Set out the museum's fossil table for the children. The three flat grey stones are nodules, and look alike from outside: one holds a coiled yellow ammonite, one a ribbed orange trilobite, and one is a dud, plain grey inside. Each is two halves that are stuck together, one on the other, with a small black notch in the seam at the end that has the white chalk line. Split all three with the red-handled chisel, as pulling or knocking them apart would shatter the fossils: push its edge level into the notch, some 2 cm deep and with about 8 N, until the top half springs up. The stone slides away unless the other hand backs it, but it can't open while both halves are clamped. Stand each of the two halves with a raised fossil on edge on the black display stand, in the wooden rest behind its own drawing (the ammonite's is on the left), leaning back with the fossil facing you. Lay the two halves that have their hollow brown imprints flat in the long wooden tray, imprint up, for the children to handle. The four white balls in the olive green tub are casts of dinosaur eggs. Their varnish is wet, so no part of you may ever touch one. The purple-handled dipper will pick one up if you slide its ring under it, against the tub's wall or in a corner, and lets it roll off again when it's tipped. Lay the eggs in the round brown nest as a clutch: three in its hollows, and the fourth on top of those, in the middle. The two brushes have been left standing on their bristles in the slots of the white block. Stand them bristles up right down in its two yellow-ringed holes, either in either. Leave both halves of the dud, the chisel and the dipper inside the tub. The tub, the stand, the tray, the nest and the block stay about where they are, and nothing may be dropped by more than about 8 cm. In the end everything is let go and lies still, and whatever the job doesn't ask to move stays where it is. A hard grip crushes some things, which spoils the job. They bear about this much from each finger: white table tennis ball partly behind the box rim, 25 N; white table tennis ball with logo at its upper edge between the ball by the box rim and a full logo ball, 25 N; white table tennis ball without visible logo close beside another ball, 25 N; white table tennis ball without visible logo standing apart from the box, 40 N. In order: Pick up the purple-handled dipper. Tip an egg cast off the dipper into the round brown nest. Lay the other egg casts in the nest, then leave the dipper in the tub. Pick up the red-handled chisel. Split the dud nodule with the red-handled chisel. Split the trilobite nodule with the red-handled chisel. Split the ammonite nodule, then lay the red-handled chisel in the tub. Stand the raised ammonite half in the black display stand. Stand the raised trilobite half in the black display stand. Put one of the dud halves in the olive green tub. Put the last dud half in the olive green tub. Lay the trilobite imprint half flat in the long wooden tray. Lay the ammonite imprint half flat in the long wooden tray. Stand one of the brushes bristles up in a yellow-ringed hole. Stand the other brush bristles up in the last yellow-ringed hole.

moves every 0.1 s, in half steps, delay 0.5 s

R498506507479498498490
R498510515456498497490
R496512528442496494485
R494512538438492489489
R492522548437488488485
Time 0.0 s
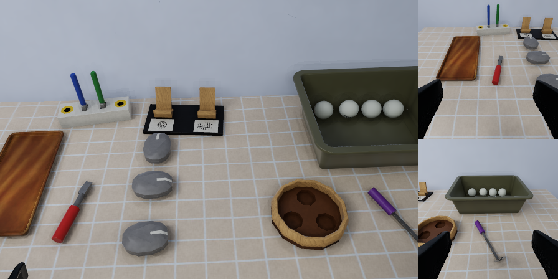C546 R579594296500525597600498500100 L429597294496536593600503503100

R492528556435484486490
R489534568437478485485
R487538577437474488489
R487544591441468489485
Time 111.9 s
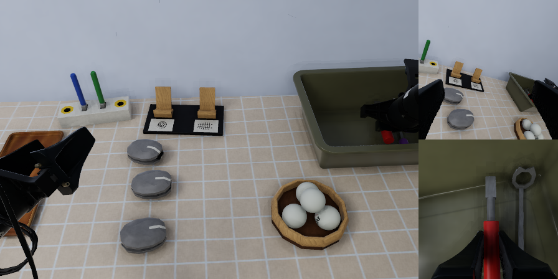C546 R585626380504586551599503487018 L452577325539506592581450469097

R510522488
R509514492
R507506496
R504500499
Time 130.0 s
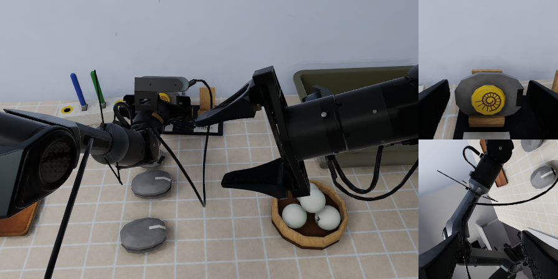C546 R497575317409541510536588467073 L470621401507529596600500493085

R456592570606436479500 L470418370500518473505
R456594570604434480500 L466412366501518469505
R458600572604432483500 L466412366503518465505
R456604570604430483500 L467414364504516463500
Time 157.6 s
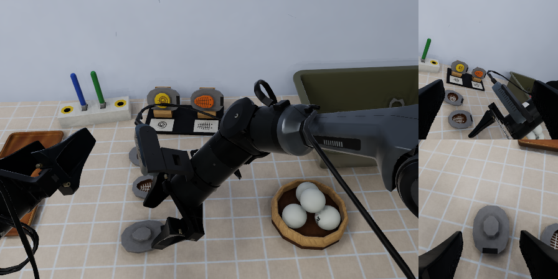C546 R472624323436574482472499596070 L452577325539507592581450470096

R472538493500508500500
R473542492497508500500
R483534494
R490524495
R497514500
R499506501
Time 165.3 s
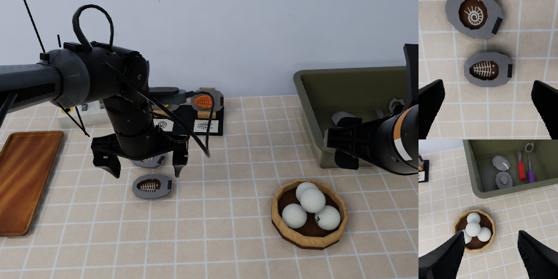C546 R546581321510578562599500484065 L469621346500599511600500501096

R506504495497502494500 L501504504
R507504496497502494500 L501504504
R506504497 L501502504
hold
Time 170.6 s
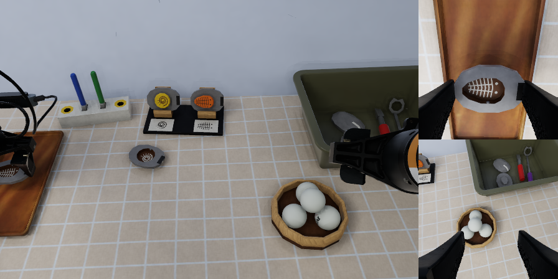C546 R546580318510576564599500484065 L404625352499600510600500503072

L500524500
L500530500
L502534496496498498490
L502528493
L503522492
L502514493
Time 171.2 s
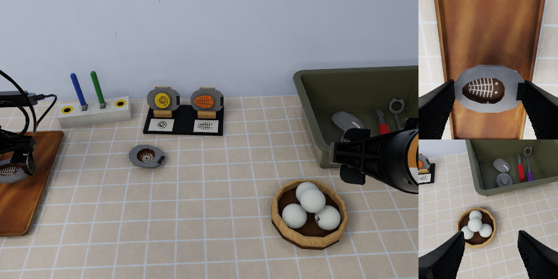C546 R546580318510576564599500484065 L404625353499599511600501503072

L502512493
L503510492499500499514
L503510492497500497513
L503510492496500498509
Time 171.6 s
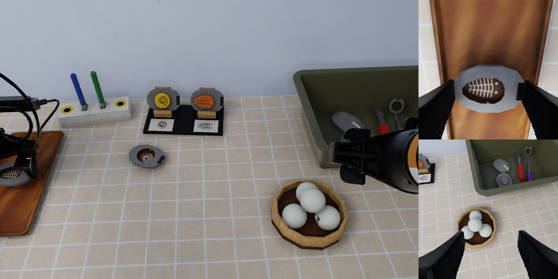C546 R546580318510576564599500484065 L404629353499599511600500504072

L502510490
L502510490
L500508492
L500478492
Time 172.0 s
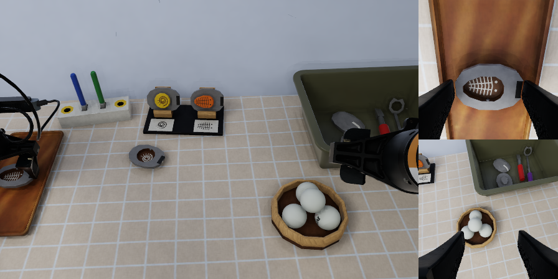C546 R546580318510576564599500484065 L404629354500599511600500504083

L500444494
L499438496
L496438501
L548460513501512501500
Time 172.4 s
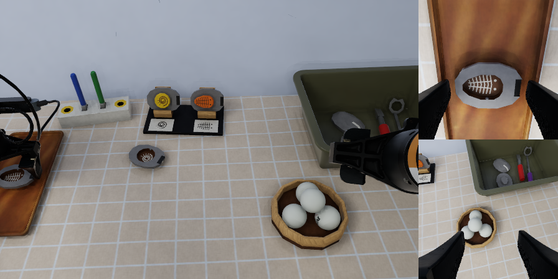C546 R546580318510576564599500484065 L404630353500599511600500504083

L601478524499524501500
L642486532499532501505
L659490536499534501506
L654496534499534501506
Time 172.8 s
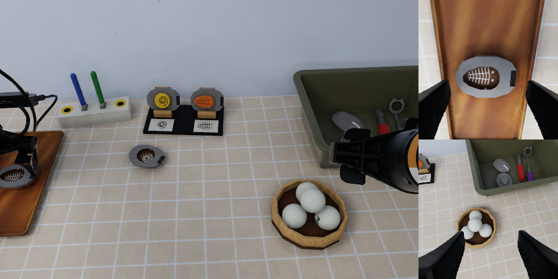C546 R546580318510576564599500484065 L405624352501600509600499503083

L652498531500532503500
L647498530500530503500
L642496530503528503500
L621494524504522502500
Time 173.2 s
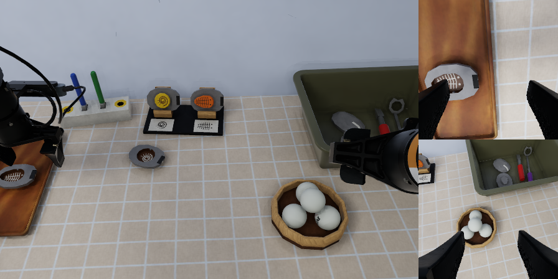C546 R546580318510576564599500484065 L424622357503600509599498489088

L601494521504518502500
L572494516504512502505
L546494512504508502505
L522494507
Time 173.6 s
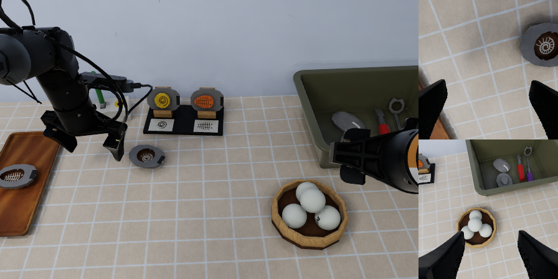C546 R546580318510576564599500484065 L449622362504600508596498471090

L510494505
L504494502
L503494503
L500494503
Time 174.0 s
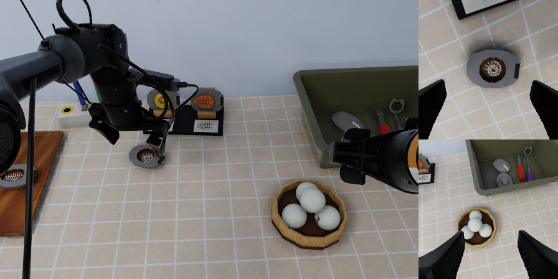C546 R546580318510576564599500484065 L464623365505599510593499462095

L500494503
L501494501
L503494500
hold
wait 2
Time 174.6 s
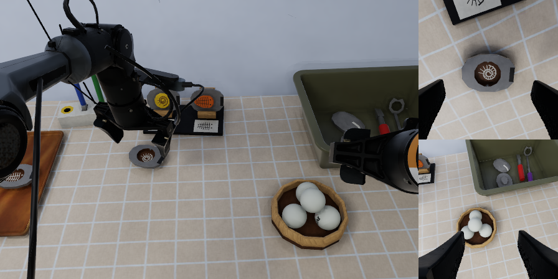C546 R546580318510576564599500484065 L464623365505599510592499462095

hold
hold
L501522504
L501544507
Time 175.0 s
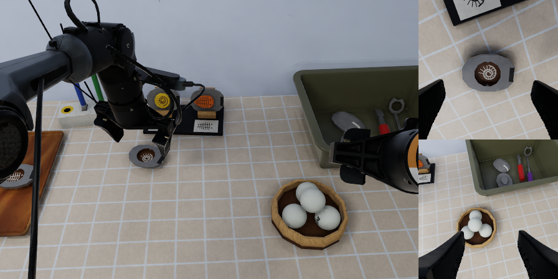C546 R546580318510576564599500484065 L464622365504599510592500462095

L501554507
L503558506
L503544503
L503532503
L503520503
L501516501
L500512500
L500510500
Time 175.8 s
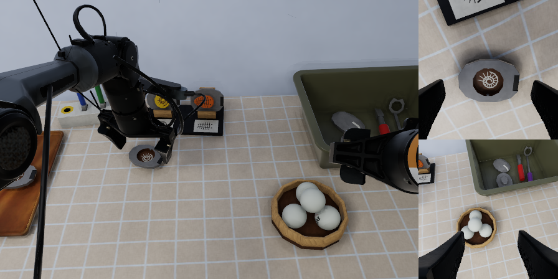C546 R546580318510576564599500484065 L464629366504599510592500462095

L500510500
L500510500
L500510500500500500461
L500508500500500500461
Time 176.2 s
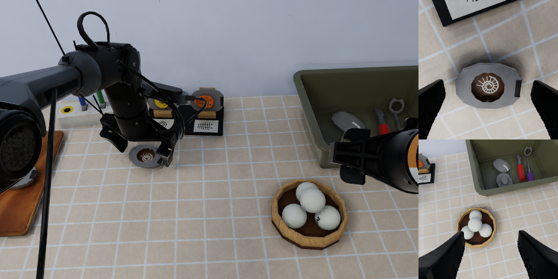C546 R546580318510576564599500484065 L465631366504599510592500462095

L500504500500500500475
L500502500500500500485
L500502500500500500485
L500502500500500500485
L479470486499498501490
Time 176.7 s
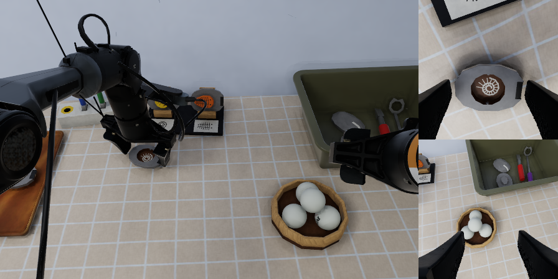C546 R546580318510576564599500484065 L464632366504599510592500462072

L459440473496496501490
L421444453493490501490
L386450442494484500490
L367468435494478500490
L362478434497476500490
L369478438501474499490
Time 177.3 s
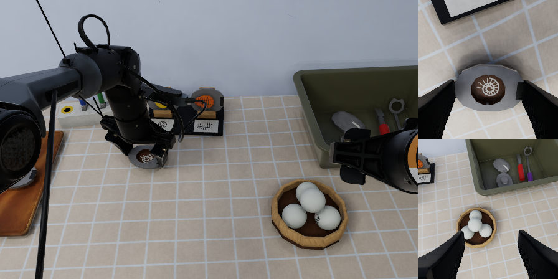C546 R546580318510576564599500484065 L463631364504600509593500462072

L371476440506472497490
L372476441509470498490
L371476440510468499490
L376478443510468499490
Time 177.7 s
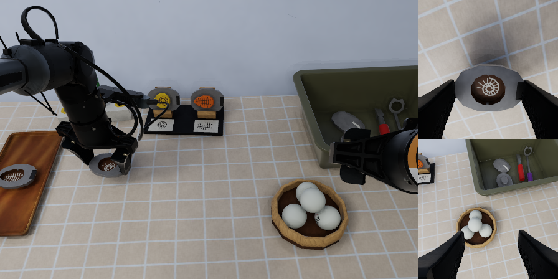C546 R546580318510576564599500484065 L443626353501600503596500472072

L380478444511468500490
L418492464510476499490
L454504483508486500490
L485506498507494499490
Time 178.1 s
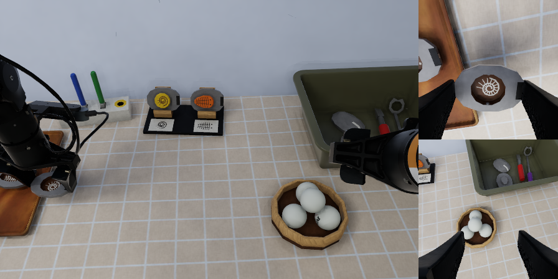C546 R546580318510576564599500484065 L421624341501600505599500488072

L496502504504496499490
L500498506
L498496504
L498496504
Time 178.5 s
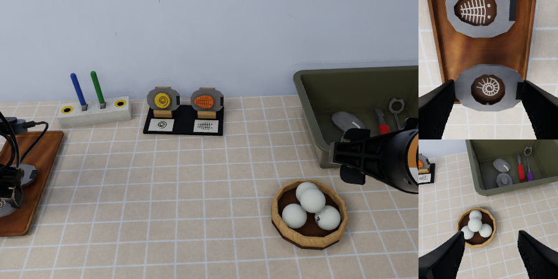C546 R546580318510576564599500484065 L405625333499600508600501502072

L500496503
L500496503
L500494503
L500494503
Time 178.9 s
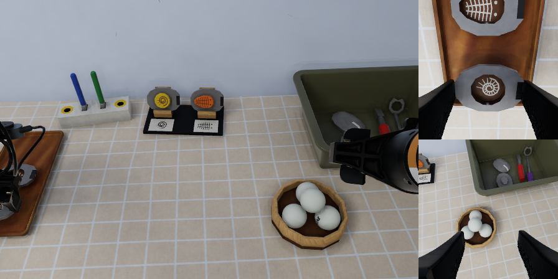C546 R546580318510576564599500484065 L405625333499600509600501502072

L499496501
L499496501
L499496501
L499496501
L499496501
hold
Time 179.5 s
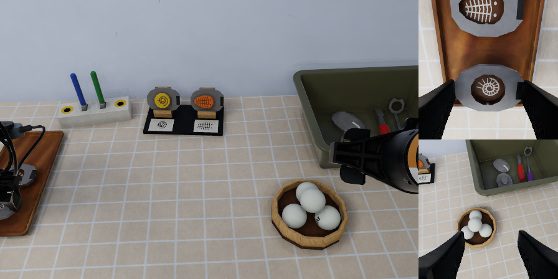C546 R546580318510576564599500484065 L405626333499600509600500503072

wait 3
L501514501
L503528503499500499490
L504532502
L503532500
L503522497
L503516497
L504514496497500500514
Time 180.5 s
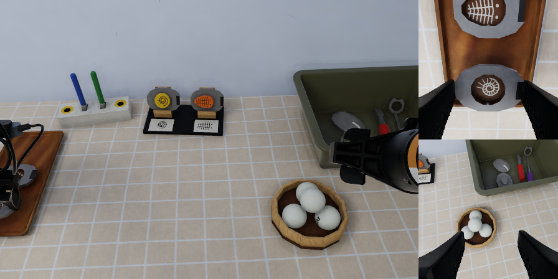C546 R546580318510576564599500484065 L405626334500600510600500503072

L504514496497500500513
L504512496497500500509
L504512496
L503510494
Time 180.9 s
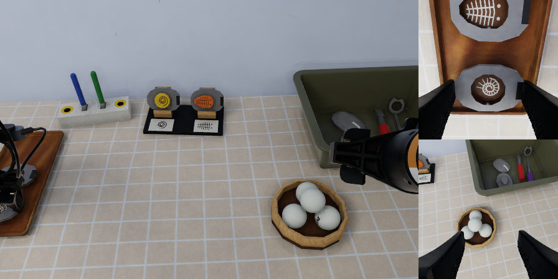C546 R546580318510576564599500484065 L405628335500600510600500504072

L502508496
L500476494
L499444496
L500438497
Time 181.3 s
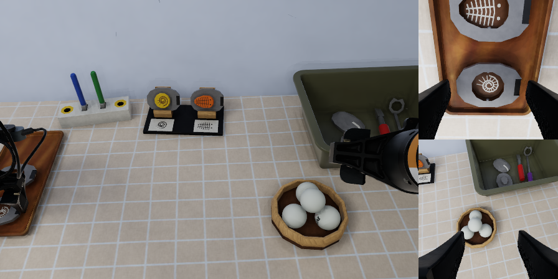C546 R546580318510576564599500484065 L405629335500600510600500504083

L499440499
L523456536527500505492
L545464573553500508492
L561468601570500508487
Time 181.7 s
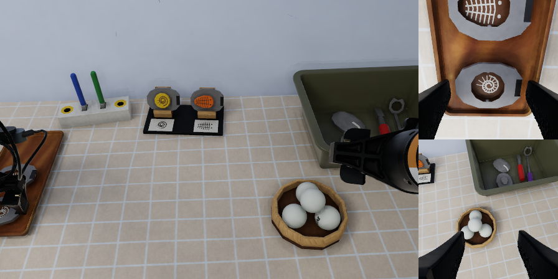C546 R546580318510576564599500484065 L405628334501600509600499505083

L569466613576498506490
L569464616575494504486
L569462616573494506490
L568460614572492504487
